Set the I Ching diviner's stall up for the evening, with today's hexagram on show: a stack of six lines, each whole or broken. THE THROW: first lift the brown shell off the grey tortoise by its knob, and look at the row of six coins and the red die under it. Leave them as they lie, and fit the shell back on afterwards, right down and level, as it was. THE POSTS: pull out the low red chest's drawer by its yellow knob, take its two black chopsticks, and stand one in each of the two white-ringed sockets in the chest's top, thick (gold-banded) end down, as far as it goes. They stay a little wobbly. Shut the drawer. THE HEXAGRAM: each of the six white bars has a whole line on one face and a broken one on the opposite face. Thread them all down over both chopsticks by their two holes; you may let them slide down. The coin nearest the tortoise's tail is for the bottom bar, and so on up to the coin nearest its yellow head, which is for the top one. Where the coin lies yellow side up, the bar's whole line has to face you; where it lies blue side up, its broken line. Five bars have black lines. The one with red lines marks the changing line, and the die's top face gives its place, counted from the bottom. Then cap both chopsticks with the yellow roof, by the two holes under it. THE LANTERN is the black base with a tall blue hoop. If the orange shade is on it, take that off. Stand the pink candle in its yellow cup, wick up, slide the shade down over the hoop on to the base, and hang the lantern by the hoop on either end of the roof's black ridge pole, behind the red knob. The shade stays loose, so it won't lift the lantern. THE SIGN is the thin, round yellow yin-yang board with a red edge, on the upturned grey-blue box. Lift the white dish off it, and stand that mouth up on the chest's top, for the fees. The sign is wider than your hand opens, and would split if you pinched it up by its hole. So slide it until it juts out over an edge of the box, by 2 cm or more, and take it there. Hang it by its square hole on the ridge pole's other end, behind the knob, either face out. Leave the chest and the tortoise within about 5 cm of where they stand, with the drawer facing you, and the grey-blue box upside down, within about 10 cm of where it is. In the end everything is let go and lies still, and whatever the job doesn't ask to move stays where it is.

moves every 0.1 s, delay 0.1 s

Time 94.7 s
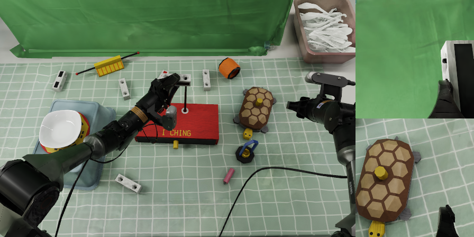C563 R586664343512582555598500479038 L497655360568500573499600500026

L499503499
L500502499
hold
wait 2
R488506508 L501500499500501500518
R477512515499498500500 L501500499501501500518
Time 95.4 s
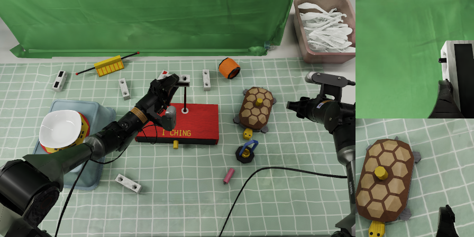C563 R585665343512583555598500479038 L496656361567501574499600499028

R469517520499497500500 L501500500500501500515
R468517522499496499500
R468515524500496499500
R467513525500497499500
R467512526501497499507 L493501493
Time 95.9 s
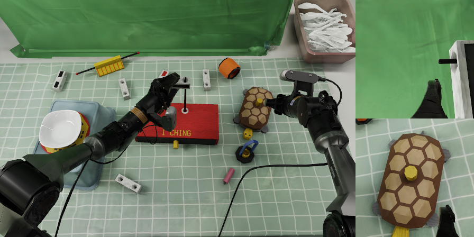C563 R571674351509585552599500484038 L497656360568501573499600499042

R467512526501497500507 L486501486499499499500
R467512526501496500500 L482500480
R467512526501496499500 L482494481498499496500
R466512526501496499500 L483491484496499494500
R466512526501496499500 L485492486494499493500
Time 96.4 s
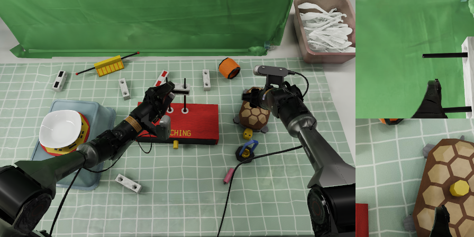C563 R558681361506586551599499489044 L492658353568503573501600495042

R466512525501496500505 L489494487491499492500
R466512525501496500505 L491497489489498492500
R466512525501496500500 L493499490488498492500
R465512526501496499500 L493500491486498492500
R465512525500496499500 L494500490486498491500
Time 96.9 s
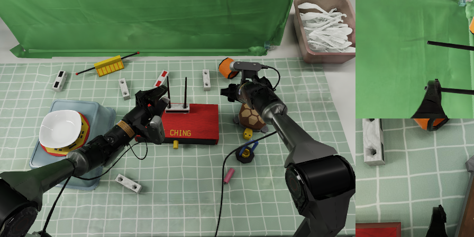C563 R543689371503586551600500495049 L488657350567506574511598481042

R466512524500497499500 L495500489486498490500
R468513522499497499500 L496500488485498490500
R468514521499497499500 L495500488484497489500
R473511518499497499500 L495500490486497490500
R473511518499497499500 L495500489485497489500
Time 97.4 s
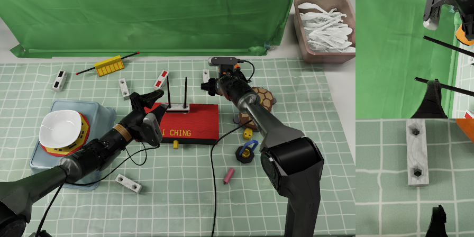C563 R529696381500586551600500500049 L487657346566512574525590463042

R471511519499497499500 L494500487483497488500
R479507513 L496499489487497491500
R489503505 L496499489486497490500
R497498500 L495499487484497489500
R499495500 L494499485481496486500
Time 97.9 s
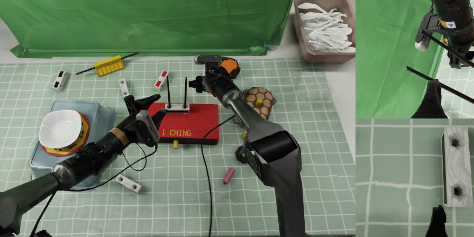C563 R522700386499587550600499503049 L485657342565518574541574447042

R500495500 L494499484481495485500
R500496500 L495499483481495485500
R501498500 L494499482480495485500
L493497480479495486500
L492496478479495487500
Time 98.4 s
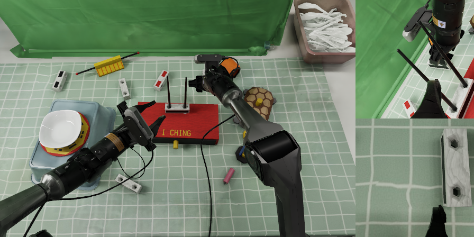C563 R522700386499587550600499503049 L483656336564523573557550435042

L492494469480496492500
L491493461481498496500
L492496469487499499500
L492495468488500500500
L493494467488501501500
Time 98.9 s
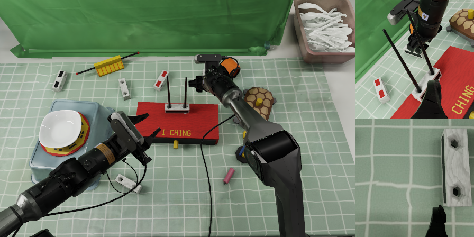C563 R522700386499587550600499503049 L480653323563536568561530427042

L494493466488502501500
L496493477492502501500
L498493480492501499500
L498493481492500498500
L498493481491499497500
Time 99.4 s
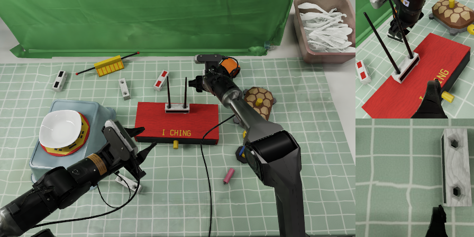C563 R522700386499587550600499503049 L478651314564544563561520423042

L498493484492499497500
L498494487494499498500
L498494489494499497500
L498494490493498496500
L498494490493498495500
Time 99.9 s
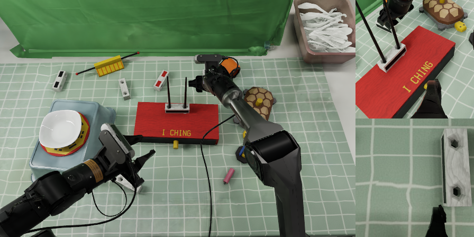C563 R522700386499587550600499503049 L478651310564549560563511423042

L499494488492497494500
L499494489493497495500
L499494493495498497500
L499495496
L499495498
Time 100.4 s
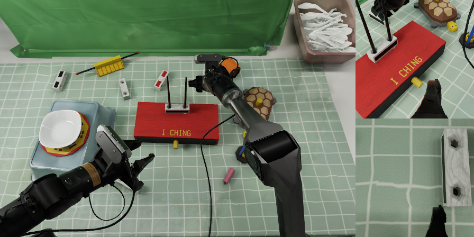C563 R522700386499587550600499503049 L478650307564551558567501425042

L499495498
L499495498
L499496498
L499497498
L499498499
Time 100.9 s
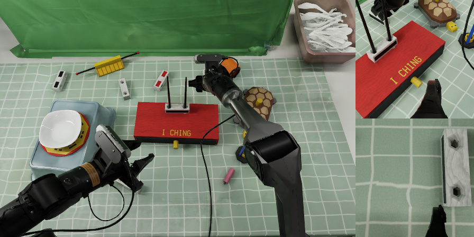C563 R522700386499587550600499503049 L477649306564550557567500425042

hold
hold
hold
hold
R500509505
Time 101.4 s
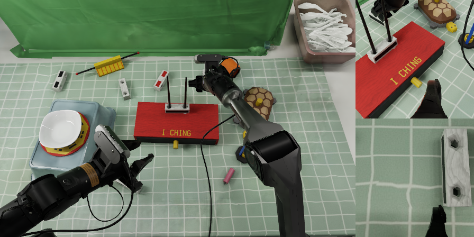C563 R522700386499587550600499503049 L477649306565550557566501425042

R500516509499500501500
R500519509
R502522509
R502520509
R502517510
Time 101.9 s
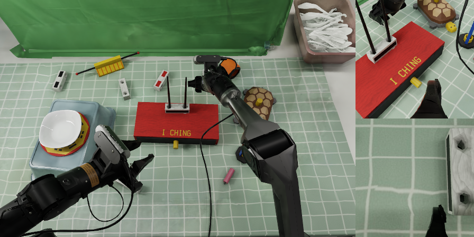C563 R521704388499587548600500503049 L477649306565550557566500425042

R502515509
R502512507
R502511506
R501511507
R501512508
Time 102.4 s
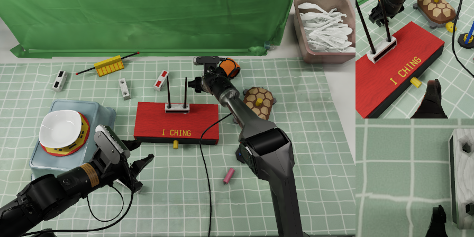C563 R521708390499587549600500503049 L477649306565550557566500425042

R502511507
R503510505
R503507503
R502506503
R502505503
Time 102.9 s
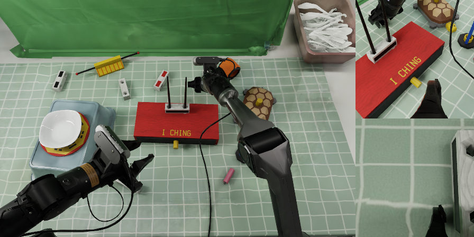C563 R521709391499587548600500503049 L477649306565550557566500425042

R502505503500501500460
R502505502500501500460
R501503501500501500465
R501502500500501500476
R501502500500500500476
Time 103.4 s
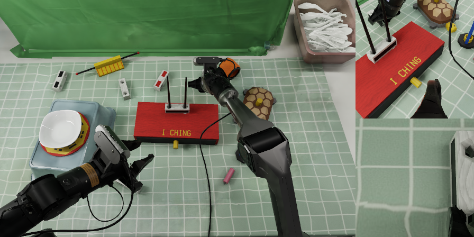C563 R522710392499587549600500503024 L477649306565550557566500425042

R501501500500500500476
hold
R501502499
R501502499
R501502499
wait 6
R501487497500499500490 L499500506498495493500
R502473496500498500490 L497500513495490487500
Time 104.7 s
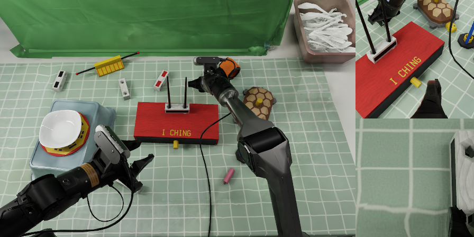C563 R522710392498587549600500503024 L477649306565550558567500425042

R504462491500494501490 L496502520495487482500
R505452487501490502490 L496504524496486480500
R506450482502487502490 L497507526499487481505
R507453477503485501490 L498510528502489482505
R506460478503486501490 L498510525503491485500
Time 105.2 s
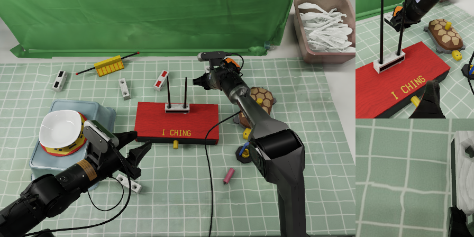C563 R525697385492588548599501515024 L475648315565534568576480438046

R506465475503485500490 L499511521501493486500
R506466472503484500490 L500512518500494487500
R506467469503483499490 L501512516500495487500
R504470466503483500490 L502511512497495486500
R502475462503482500490 L503511508494495485500
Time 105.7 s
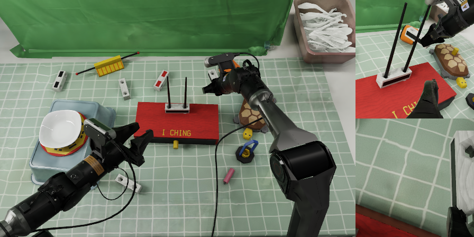C563 R529686373483588545594500535024 L475652322563522574576467445046

R501479459502482500490 L503510506492496484500
R498483473503487500490 L502509504494497489500
R494483474503488501490 L503510502494498489505
R491483469503487502490 L505511501493498489505
R490481462503484502490 L506512501491498487500
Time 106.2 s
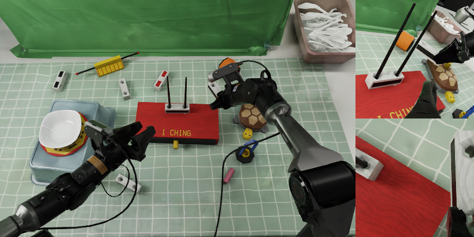C563 R530682358475588541585500553024 L476654324563516576571449452050

R491483474503488502490 L505510500493498490500
R486482475503487503490 L506510499493499490500
R481480470503485504490 L507511498492499488500
R477478464503483504490 L508512498491499486500
R472476464504482505490 L509513497490499485500
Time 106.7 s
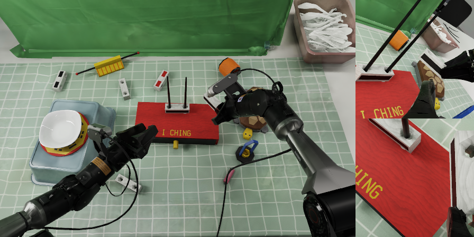C563 R526677346466586538574500567024 L478656324563513576563434459050

R467476465505482506490 L510512497490499485500
R466477467505482507490 L510512497490499485500
R462478469504482507490 L511512496490499485500
R459479471504483507490 L511512496490499485500
R458480473504483507490 L511512496491500486500
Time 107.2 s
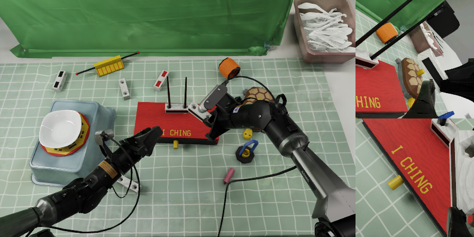C563 R514671335452581534558500581024 L482658323564509576548417470050

R469484480503488506490 L507511497493500490500
R481488487502492504490 L510512495492500488500
R490491492501496503490 L514513494489500484500
R493492494501497502490 L517514494488500481500
R494492495500497502490 L517514496488500480500
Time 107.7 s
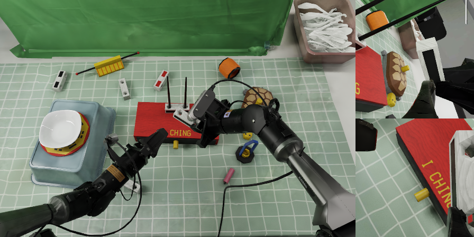C563 R508669331446578531551500586024 L487661322565506576529406482050

R494492495501497502490 L512510497492500487500
R494492496501498502490 L511507500495500492500
R495492497 L511506503496501495500
R496495498 L511505504497501495500
R498496499 L510504504498501497500
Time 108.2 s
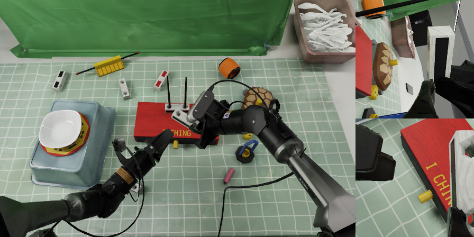C563 R506668330445578531549501587024 L490664323564504576516402491050

R499497500 L509503505
R499497501 L509502505
R499498501 L509503506
L508504505
L506506503
